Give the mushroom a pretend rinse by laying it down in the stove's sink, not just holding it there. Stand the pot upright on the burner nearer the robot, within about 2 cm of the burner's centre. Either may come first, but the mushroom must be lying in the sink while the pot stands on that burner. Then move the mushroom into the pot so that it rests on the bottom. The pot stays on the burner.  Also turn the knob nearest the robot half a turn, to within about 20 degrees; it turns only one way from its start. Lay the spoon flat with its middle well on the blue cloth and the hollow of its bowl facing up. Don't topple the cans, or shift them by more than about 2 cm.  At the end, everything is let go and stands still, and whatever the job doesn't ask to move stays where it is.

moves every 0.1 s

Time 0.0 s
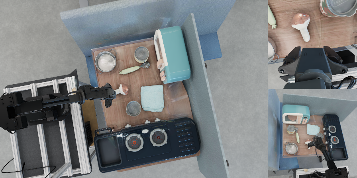C588 R472721252502600496498504600050

R505502508500498500490
R509505516501496501490
R516507526501492501494
R518511533501490502500
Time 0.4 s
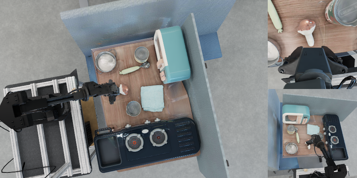C588 R476720256504600496495504600041

R515511531501491502500
R515511532501491502500
R517511534501491502500
R515511533501491503500
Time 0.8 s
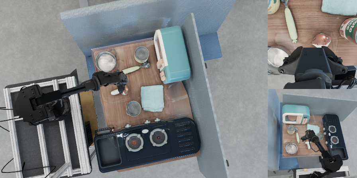C588 R486723268505600498483503598041

R511512529501491503500
R509512526500492503500
R507510522500494503500
R504510519500495504500
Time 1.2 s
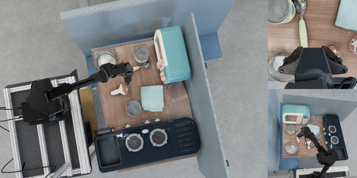C588 R491725276505600500475502597041

R502509516500496504500
R500507511500497503500
R498508508500498503500
R498509507500498503500
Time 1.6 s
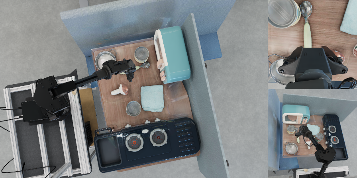C588 R493726280504600500471501596041

R499510507500498502500
R498510508
R499510508
R500509509500498502500
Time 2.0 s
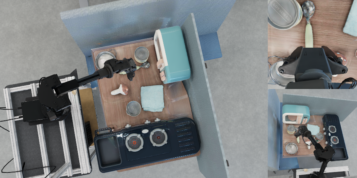C588 R493729281503600500470501595041

R498508506
R498505505
R498504504
R498503504
R497504504
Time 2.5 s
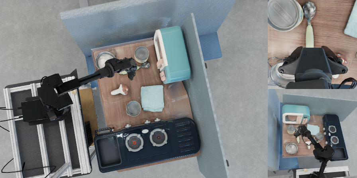C588 R493729281502600500470501595041

R498504504
R498503503
R499502501
R500500501
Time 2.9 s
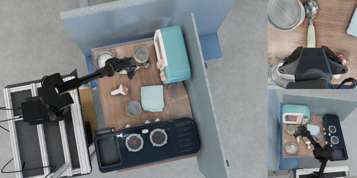C588 R493730282501600500469501595041

hold
R500503500
R500506500
R500506500
R499507499
R499508500
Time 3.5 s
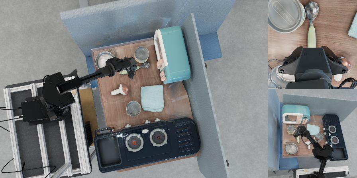C588 R493732283502600500469500595041

R499507500
R499507499
R499508499
R499507499
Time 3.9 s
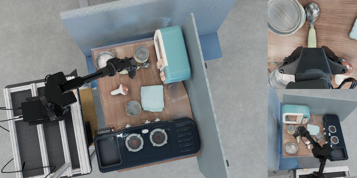C588 R494734283503600501469500595041

R498508499
R498508499
R498507499
R498508499
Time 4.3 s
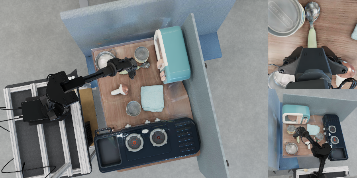C588 R494736283503600501469500595041

R498509499
R498508498
R498507498
R498508499
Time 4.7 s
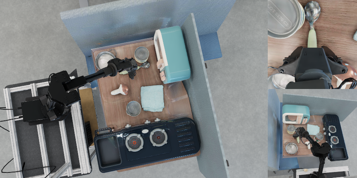C588 R494738283503600501469500595041

R498507499
R497508499
R497509499
R498508498
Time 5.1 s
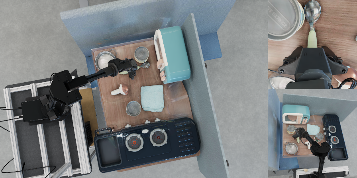C588 R494740283503600501469500595041

R498508498
R500500500500500500500
R500500500
R499501499
hold
R499499500
R499497499499501501500
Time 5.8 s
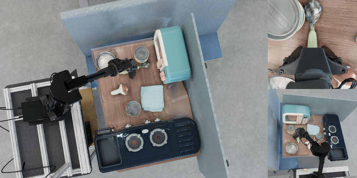C588 R494740283503600501468500595041

R499498499499501501470
R499499499499500501470
R499500498499500501481
R498500498499501501490
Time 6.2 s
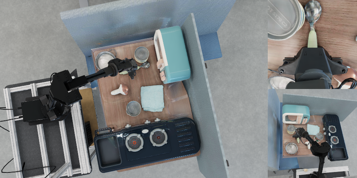C588 R494740283503600501468500595021

R498499498499501501490
R498500499499500501490
R499494499
R499488499
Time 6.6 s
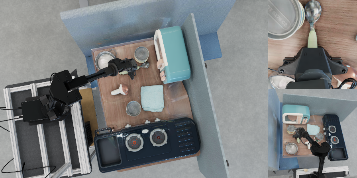C588 R494740283501600500468500595021

R499481500
R500475501
R503480501
R504489502
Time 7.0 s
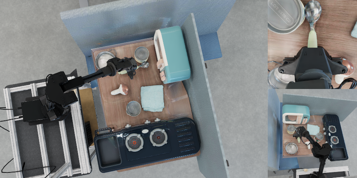C588 R493735283500600499468501595021

R502496501
R501497500
R501497501
R501497501
R502497500
R501498500
R500498500
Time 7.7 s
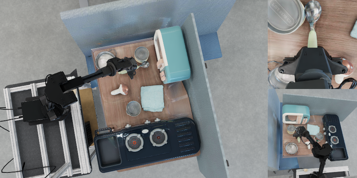C588 R493734283501600500468500595021

hold
hold
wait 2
R501490493500501500490
R503479486500502500490
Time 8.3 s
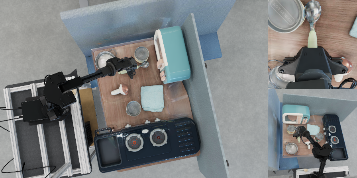C588 R493732283500600500468500595021

R506464475501504500490
R510455467501507499490
R519458460501514498490
R524464458501520498490
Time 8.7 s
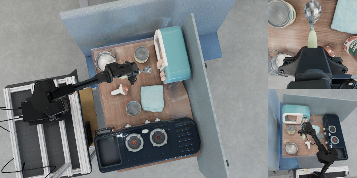C588 R495717274500600500476501597021

R525489461500519499490
R526509464500517500490
R521515471500513500490
R519524474500508501490
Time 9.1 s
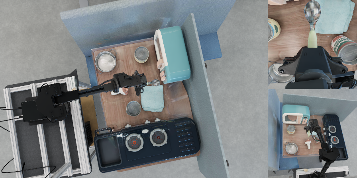C588 R503716264502600500493501600021

R520530475500505500490
R520534475500505501490
R513526479500504502490
R512523481500504501490
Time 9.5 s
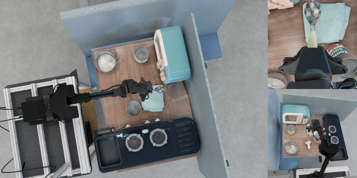C588 R509725259501600499497501600021

R513523483501503500490
R512523483
R509522484
R508518486
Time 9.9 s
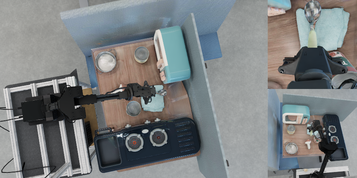C588 R512731256501600499497501600021

R507512488
R504512490
R503511492
R502512493
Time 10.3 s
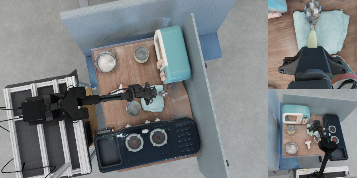C588 R513734255501600500498500600021

R501513492
R501513492
R501512492
R501510492
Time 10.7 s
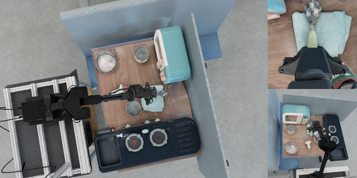C588 R514737255501600500498500600021

R501506492
R501505492
R501505492
R501505493
R501505493
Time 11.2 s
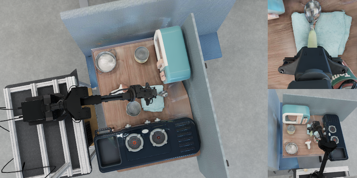C588 R514737255501600500498500600021

R500504494
R500503496
R500501498
hold
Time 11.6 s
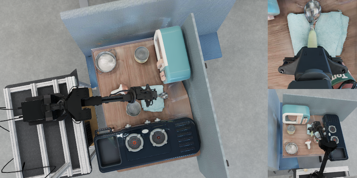C588 R514738253501600500499500600021

hold
hold
R500500500500501500514
R500500500499500500511
R500500500500500500508
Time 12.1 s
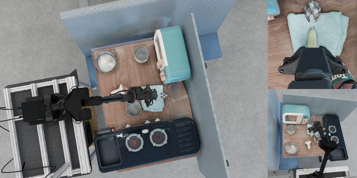C588 R514738253501600500499500600031

hold
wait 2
R499488501
R499476502
R496475508500495497509
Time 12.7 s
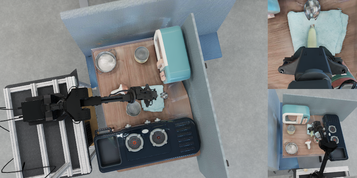C588 R513737253500600500499500600031

R494476513502490492509
R490478520503485490506
R487480523503484489500
R479479524502484489500
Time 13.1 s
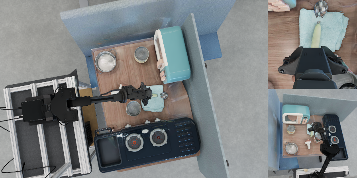C588 R510729256513599503484499599040

R471479524502484490500
R466481516502487492500
R463484509501490493500
R461487504501492494500
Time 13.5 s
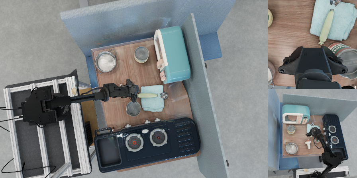C588 R499725259520598507471499596040

R474489505501494496500
R477494502501496496500
R475499501501496497500
R471501499500496499500
